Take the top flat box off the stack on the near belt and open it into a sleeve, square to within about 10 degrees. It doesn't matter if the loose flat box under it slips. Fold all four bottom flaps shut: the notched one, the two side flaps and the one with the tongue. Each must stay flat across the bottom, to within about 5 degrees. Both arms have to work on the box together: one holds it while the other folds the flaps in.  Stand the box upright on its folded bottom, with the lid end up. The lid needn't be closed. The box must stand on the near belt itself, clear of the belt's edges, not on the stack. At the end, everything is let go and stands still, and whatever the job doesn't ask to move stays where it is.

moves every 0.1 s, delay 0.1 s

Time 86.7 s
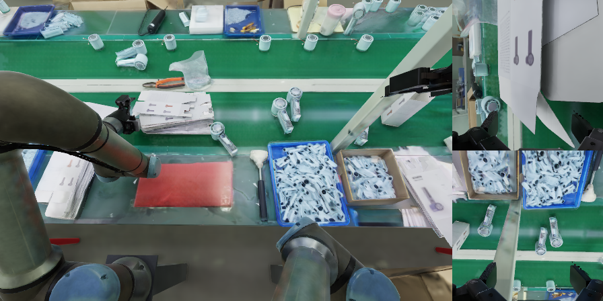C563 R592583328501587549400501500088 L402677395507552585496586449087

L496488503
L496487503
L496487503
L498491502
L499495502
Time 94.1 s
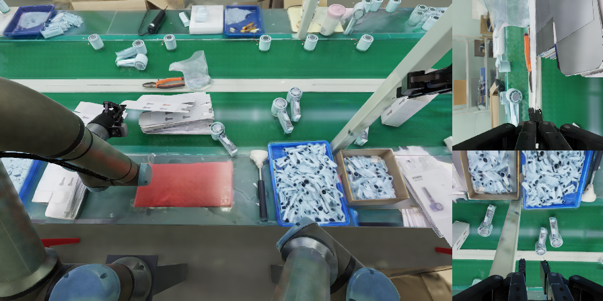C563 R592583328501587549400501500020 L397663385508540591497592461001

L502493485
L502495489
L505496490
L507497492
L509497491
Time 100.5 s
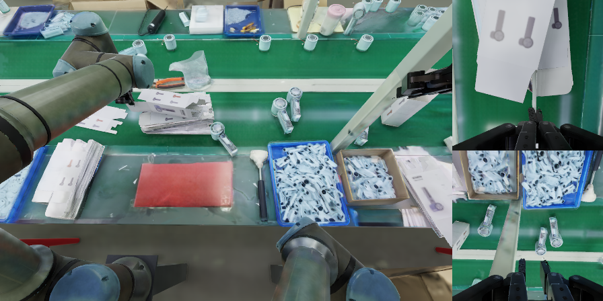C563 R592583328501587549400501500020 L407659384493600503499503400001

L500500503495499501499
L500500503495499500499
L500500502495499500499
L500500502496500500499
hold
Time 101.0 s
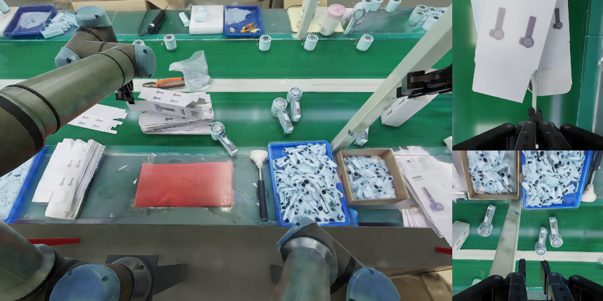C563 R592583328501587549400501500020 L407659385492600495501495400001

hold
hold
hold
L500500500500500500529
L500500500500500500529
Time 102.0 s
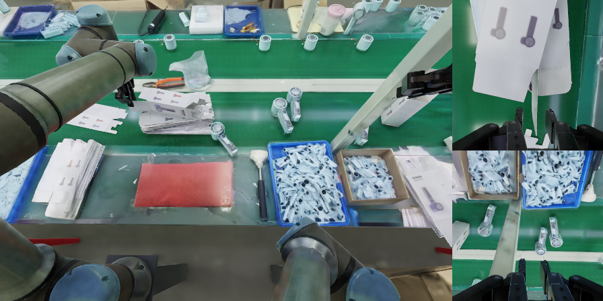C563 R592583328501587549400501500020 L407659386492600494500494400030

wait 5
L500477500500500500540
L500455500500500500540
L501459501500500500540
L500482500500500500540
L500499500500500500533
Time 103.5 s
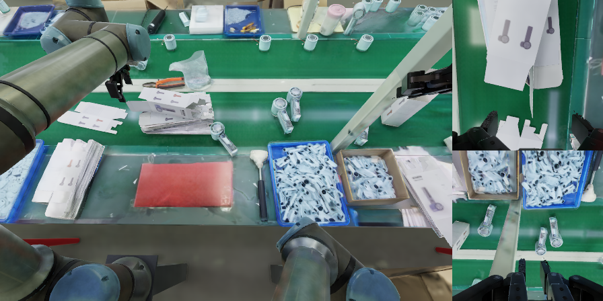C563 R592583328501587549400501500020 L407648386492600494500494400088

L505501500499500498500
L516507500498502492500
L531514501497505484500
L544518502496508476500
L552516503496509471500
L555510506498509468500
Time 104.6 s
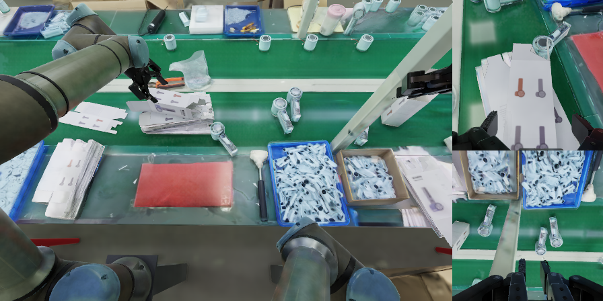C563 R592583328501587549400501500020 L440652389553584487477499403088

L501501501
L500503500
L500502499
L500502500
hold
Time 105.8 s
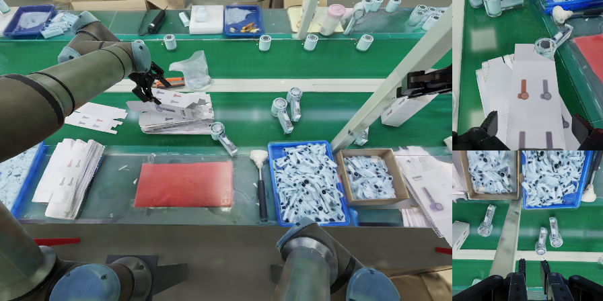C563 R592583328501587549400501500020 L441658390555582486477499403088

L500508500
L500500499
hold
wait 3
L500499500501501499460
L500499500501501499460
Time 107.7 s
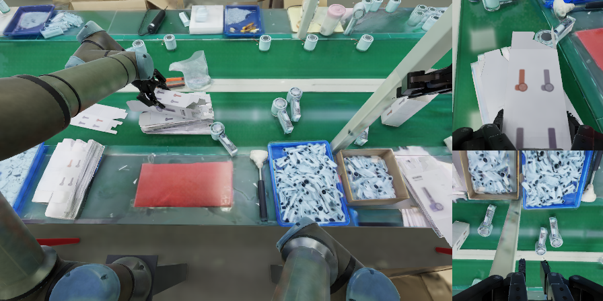C563 R592583328501587549400501500020 L441662390556582486476500403069

L500473501
L500488501
hold
hold
L500498497499501499490
L501494489497504496490
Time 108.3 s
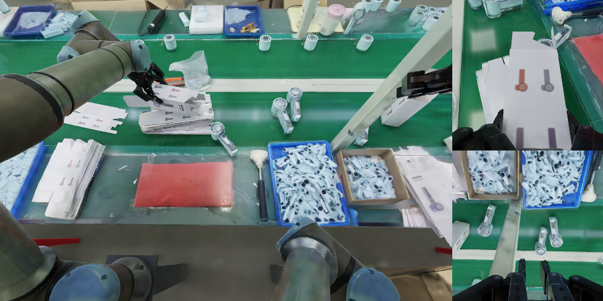C563 R592583328501587549400501500020 L441655390556582486476500403069

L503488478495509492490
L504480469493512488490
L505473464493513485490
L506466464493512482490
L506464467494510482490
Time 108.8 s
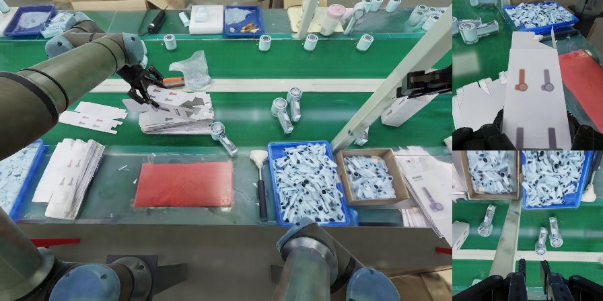C563 R592583328501587549400501500020 L443648378565570470461496408069

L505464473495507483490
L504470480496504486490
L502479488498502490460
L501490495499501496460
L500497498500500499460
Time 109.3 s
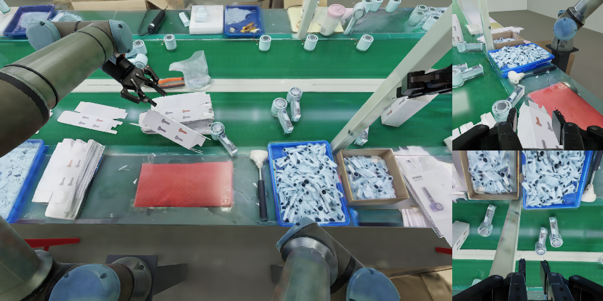C563 R592583328501587549400501500020 L445635368575552459453500412040

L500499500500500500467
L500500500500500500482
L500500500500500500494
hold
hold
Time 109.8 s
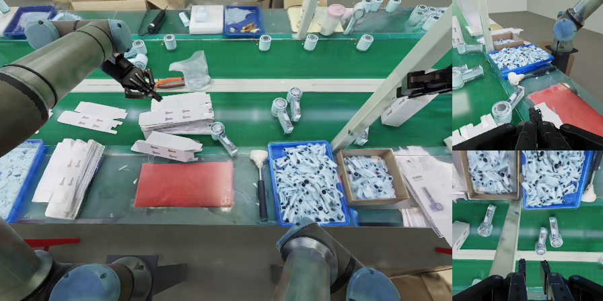C563 R592583328501587549400501500020 L445635368576552459453500412000

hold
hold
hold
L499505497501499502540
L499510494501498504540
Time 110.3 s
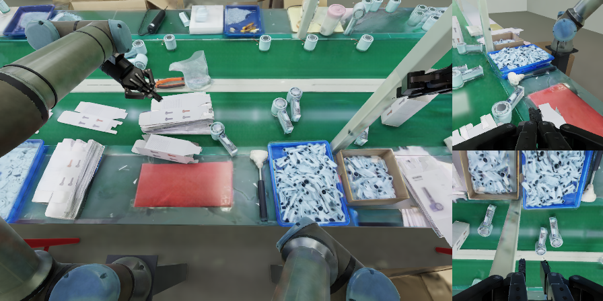C563 R592583328501587549400501500020 L445635368576552460453500412000

L498514492502497505540
L498513492502497505540
L498514492502497505540
L499509494501498503540
L499510494501497503537
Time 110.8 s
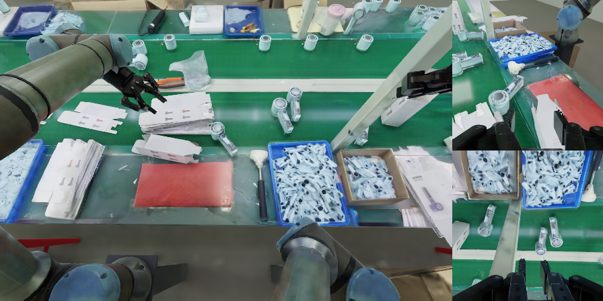C563 R592583328501587549400501500020 L444641364573558464457499410056

L498510493502497504525
L498514491502496505513
L498513492502497505500
L498514492502497505500
L498509494502498503500
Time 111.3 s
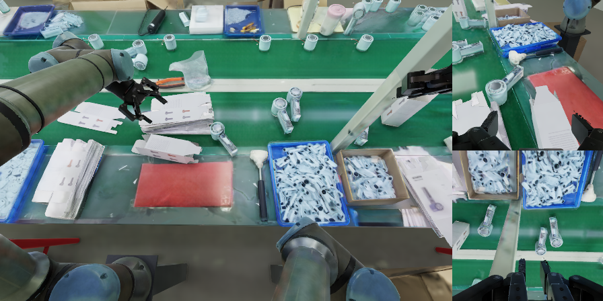C563 R592583328501587549400501500020 L443647361571563469462498408087

L499509494501498503500
L499510494501497504500
L498514492502496505500
L498514492502496505500
L498514492502497505500
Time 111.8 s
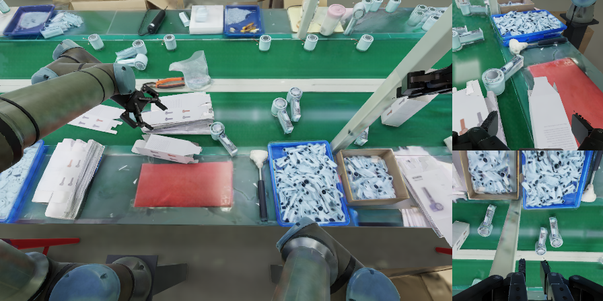C563 R592583328501587549400501500020 L442652358568568474466498406087

L498509494501498504500
L498509494502498503500
L498510494502497503500
L498513493502497504500
L499512493501497505500
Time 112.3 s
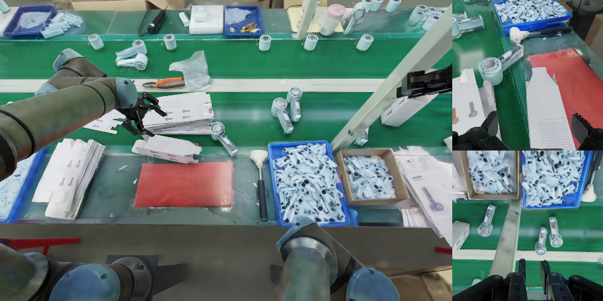C563 R592583328501587549400501500020 L441658355565573479471499404087

L499510494501498504500
L499509494501498504500
L498507496502499502500
L499506496501498502500
L499506497501498502500
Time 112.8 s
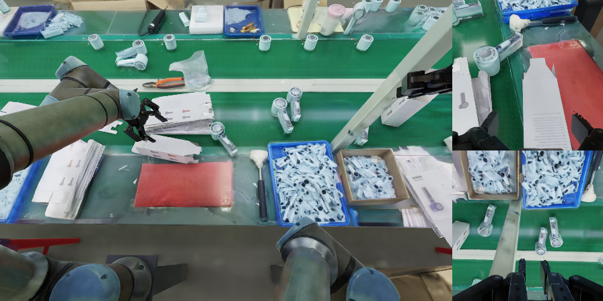C563 R592583328501587549400501500020 L441662352562577482474499403087

L499506497501498503500
L499506497
L499505497501499502500
L499504497
L499504497501499502500
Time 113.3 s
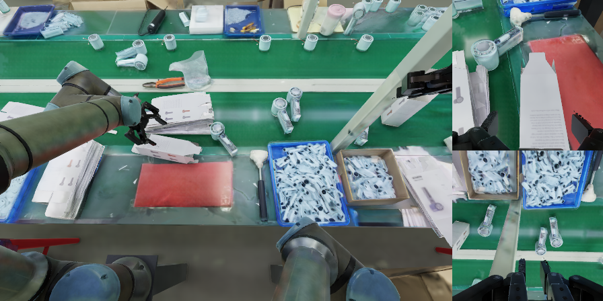C563 R592583328501587549400501500020 L440665351560579485476499403087

L499503498
L500503498501499502500
L500502499
L500503498
L499502499
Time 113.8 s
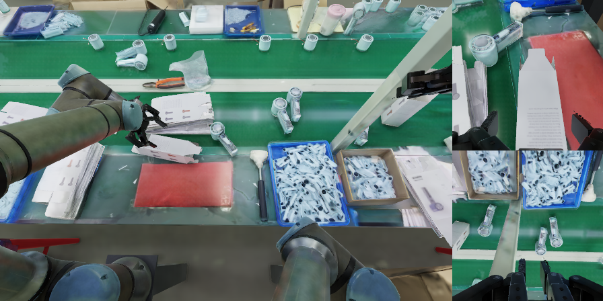C563 R592583328501587549400501500020 L440666350558580486478499403087

L499503498500499501500
L499502499
L499503498
L500502499501500501500
L500502499
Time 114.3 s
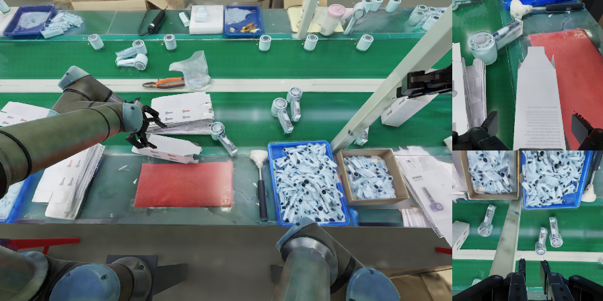C563 R592583328501587549400501500020 L440668349558581487479499402087

L500502499501499501500
L500502499
L500502498
L500501499500500501500
hold
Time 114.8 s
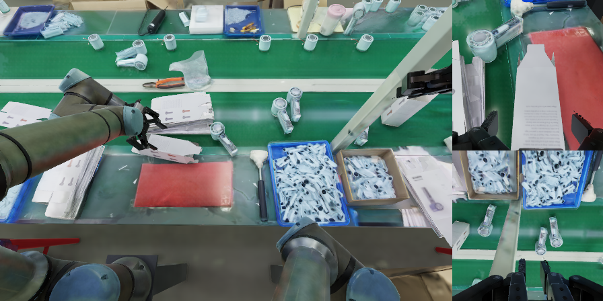C563 R592583328501587549400501500020 L440669349557581488480500402087

hold
hold
hold
L500511499500500501500
L499534497497501502500
L499544494496502503500
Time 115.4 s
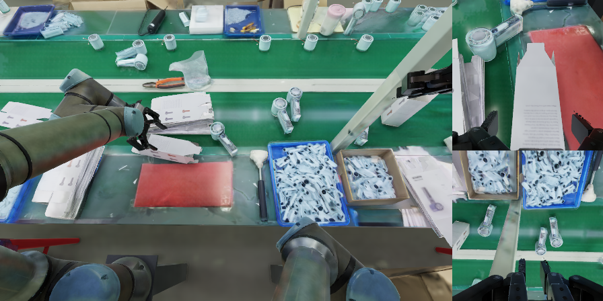C563 R592583328501587549400501500020 L440671349556582488479499402087

L499530496497501502500
L500509498
hold
hold
hold
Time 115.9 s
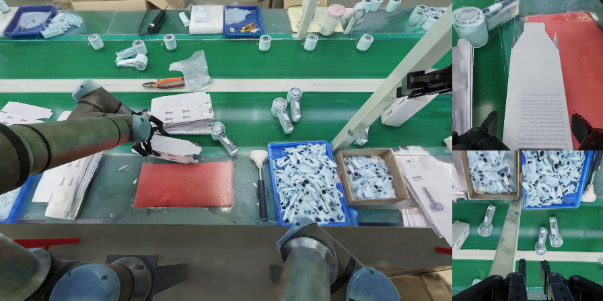C563 R592583328501587549400501500020 L440680348554583485479496402087

L500501499500500500460
L500501499500500500460
L500500500500500500460
L500500500500500500460
L500500500500500500460
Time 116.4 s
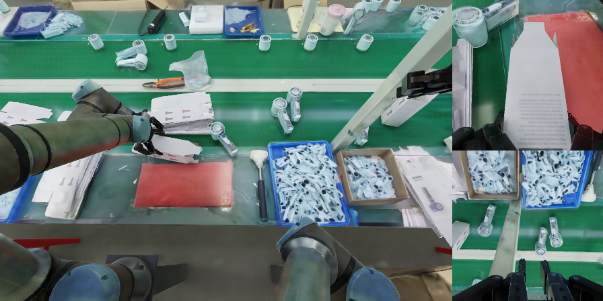C563 R592583328501587549400501500020 L440680347554583485479496402068

L500500500500500500460
L500500500500500500460
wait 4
R495503501501498501500 L500497500
R489505502502497501500 L500493500
R485507502502496501500 L500490500
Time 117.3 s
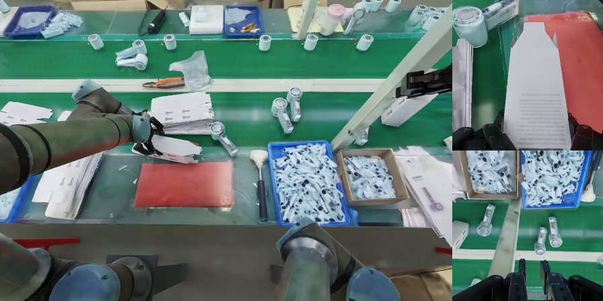C563 R591584328500587550400501499020 L440680347554583485479496402068

R484507502502496501500 L500489501
R485507502502495502500 L500489501
R484507503503495502500 L500489501
R485507503503495501500 L500489501
R488506502502497501500 L500491501
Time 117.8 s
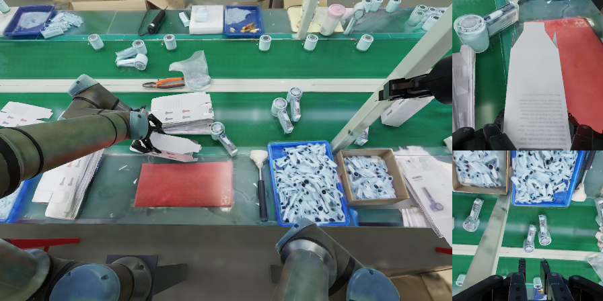C563 R584587330494585553400499492020 L440675347554583485479496402068

R488505501502496501500 L500491501
R487506502502496501500 L500491500
R484507502503495501500 L500489500
R484507503502496502500 L500489500
R484507502502496502500 L500489501
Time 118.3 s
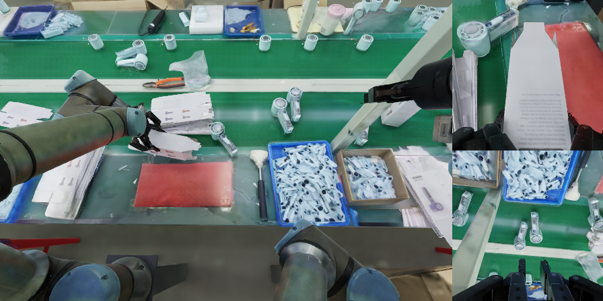C563 R578590330490583555401497485020 L440671347554583485479496402068

R484507502502496502500 L500489501
R485508502503495501500 L500489501
R488505502502496501500 L500491501
R488505502502496501500 L500491501
R487505502502496501500 L500491500
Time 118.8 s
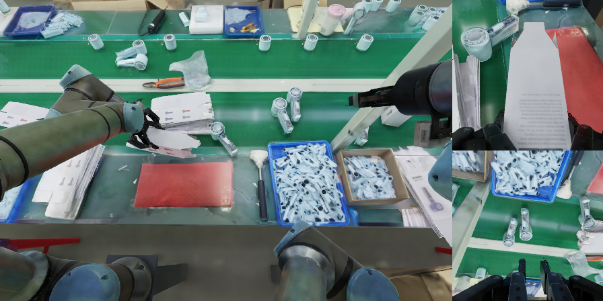C563 R572593331484581557402496479020 L440667347554583485479496402068

R485508502503496502500 L500489500
R484507502503496501500 L500489500
R484507502503496502500 L500489501
R484507503502495501500 L500489501
R485507502502495502500 L500489501
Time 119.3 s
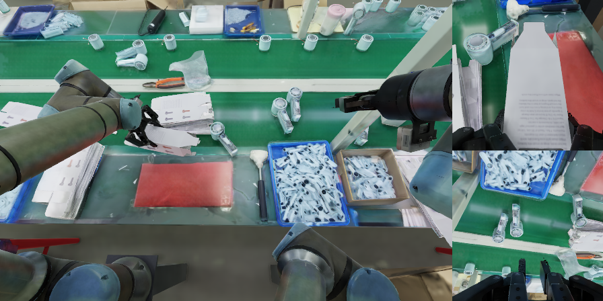C563 R565596332479578559404494473020 L440663347554583485479496402068

R488506502502496501500 L500491500
R488506502502496501500 L500492500500501499490
R487506502502496501500 L500491500499502498490
R484507502502496502500 L500489501499502497490
R485508502502496502500 L500489501499502497490
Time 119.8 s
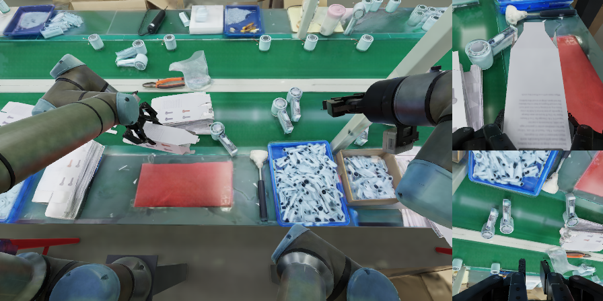C563 R559598333473576560406493466020 L440659347555582483477496403068

R484507502503495501500 L500490500500501497490
R485507502503495501500 L500490500500501497490
R485507502503495502500 L499490500500501497490
R488506502502497502500 L499491501
R488506502502497501500 L500491501499502498490
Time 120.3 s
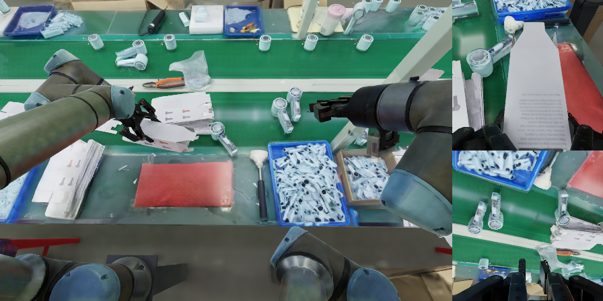C563 R553601334467572561409493459020 L440655347558579481475496403068

R487506502502496501500 L501490501499502498490
R484508502502495501500 L500489501499502497490
R484508502502495502500 L500490501500502497490
R484508502502496502500 L500490501500502497490
R485507502502496502500 L500490501499502497490
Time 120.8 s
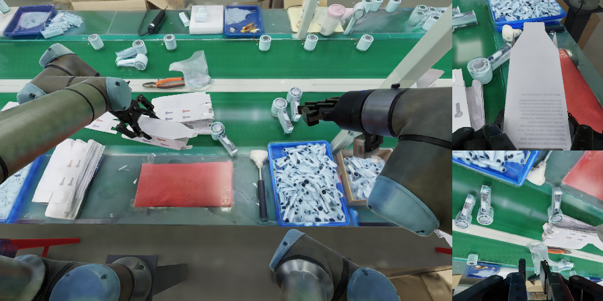C563 R546604335462569561412492454020 L440650347561577479472496404068

R485507502502496501500 L500490500499502497490
R488506502502496501500 L500492501499501497490
R488507502502496501500 L501493502500501497490
R487507502502496502500 L500492503499501497490
R484508502502496502500 L501491504499502497490
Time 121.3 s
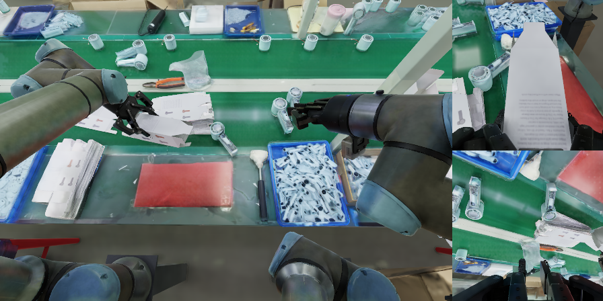C563 R540607336457567561415492448020 L440646348563574476469496405068

R484507502502496502500 L500491504499502497490
R484508502502495501500 L501492504499502497490
R485508502502495502500 L500491504499502497490
R485508502502495502500 L501491504499502497490
R488506502502497501500 L500493503500502497490
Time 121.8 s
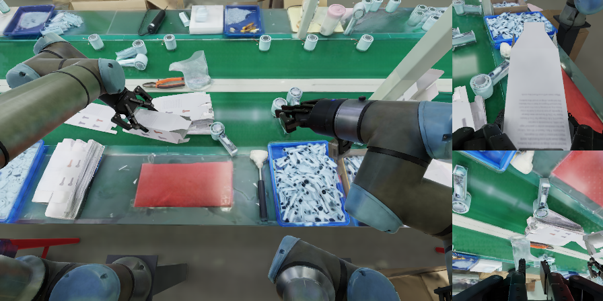C563 R533610337451563560419492442020 L440642349566570473466496406068

R488506502502497501500 L501495504500502497490
R487507501502496501500 L501495506499501497490
R485508501502495502500 L502494508499501497490
R484508502502495502500 L502494508499502497490
R485507502502496502500 L502494508500502497490
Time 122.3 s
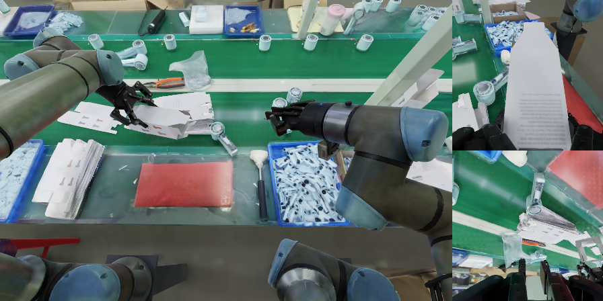C563 R527613338446560559423493437020 L441639352568567471464496407068

R484508502502496502500 L502494508499502497490
R485507502502496501500 L501494508499502497490
R488507501501496501500 L501496506499502497490
R488506501502496501500 L501497507
R487507501502496502500 L502498508499501497490
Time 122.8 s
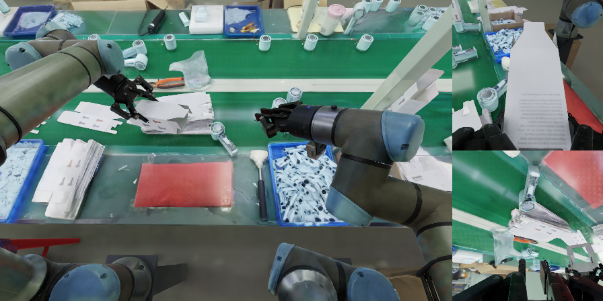C563 R521616339441557557427493432020 L442637355570563468461497408068

R484508502502495502500 L502498510499502497490
R484507502502495502500 L502498510499502496490
R484507502502495501500 L502498509500502497490
R484508501502496501500 L502498510499502497490
R485508501502496501500 L502498509499502497490
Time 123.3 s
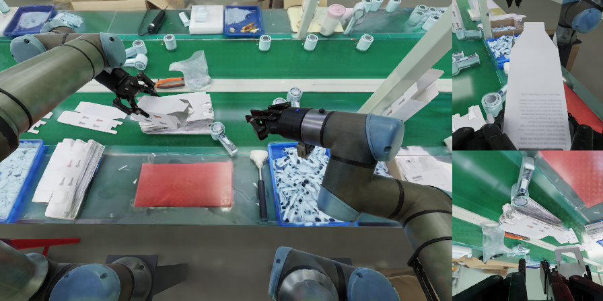C563 R515619340436553555433494426020 L443636359572560465458498409068

R488506501502497502500 L502499508
R488506502502496502500 L502499507500501497490
R487507501502496502500 L502500509499502497490
R485508501502495501500 L502499510499502497490
R485507501502496501500 L502500510499502497490
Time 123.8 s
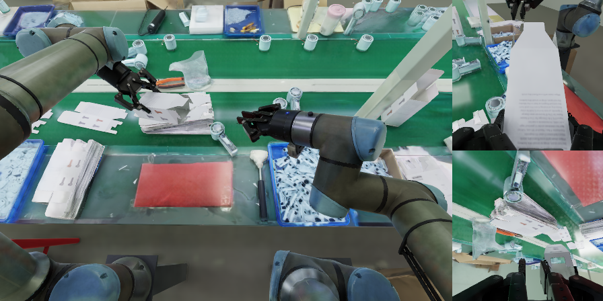C563 R509621341431550553437495422020 L444635363574556462455499411068

R484507502502496501500 L502500509500502497490
R484507502503496502500 L502500510499502497490
R485507502502495502500 L502499509499502497490
R488506501502496501500 L502500508
R489505501501497501500 L501500505
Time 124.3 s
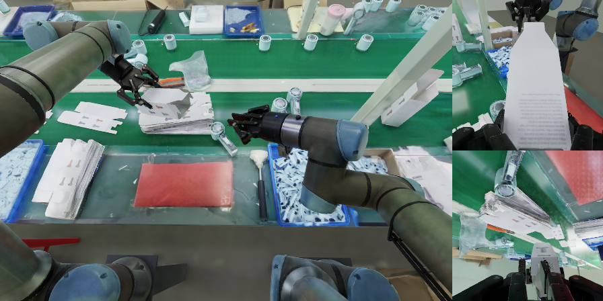C563 R502625341427547550443497418020 L445635367575552459453499412068

R490504501502497501500 L500501502
R490505501501497501500
R491504501502497501500
R491503502
R492503502501498501500
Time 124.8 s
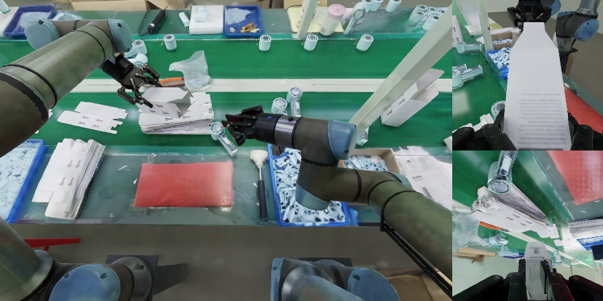C563 R498627342424544547446498416020 L445635368575552459452500412068

R493503501501498501500
R494502501
R494502500501498500500
R495502500
R496502501501498500500
